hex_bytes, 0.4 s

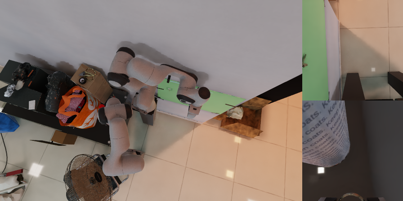R -388 1543 361, -23 97 8, 37 1 93, 26. L 279 1066 287, -1 100 1, -29 1 -96, 78. Camera 1561, 0 96 29, 100 0 0

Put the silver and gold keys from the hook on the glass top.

7FE7F880B7EF806803678800800800800800800000
